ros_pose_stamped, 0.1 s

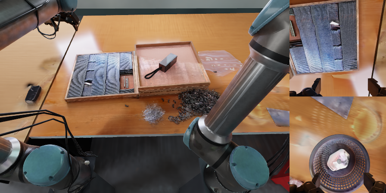R 508 -624 154, 0 0 -100, -34 94 0, 82. L 580 383 321, 34 -1 -94, 0 100 -1, 87. Camera -119 1 728, 60 2 -80, 1 -100 -1
right_pose: {position: {x: 0.5078, y: -0.6238, z: 0.1543}, orientation: {x: -0.172, y: 0.985, z: 0.002, w: 0.000}}
right_gripper: {position: 0.0817}
left_pose: {position: {x: 0.5804, y: 0.3826, z: 0.3207}, orientation: {x: -0.002, y: 0.985, z: -0.003, w: 0.174}}
left_gripper: {position: 0.0871}

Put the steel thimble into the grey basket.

right_pose: {position: {x: 0.5078, y: -0.6240, z: 0.1714}, orientation: {x: -0.172, y: 0.985, z: 0.001, w: 0.001}}
right_gripper: {position: 0.0874}
left_pose: {position: {x: 0.5803, y: 0.3826, z: 0.3206}, orientation: {x: -0.002, y: 0.985, z: -0.003, w: 0.174}}
left_gripper: {position: 0.0876}
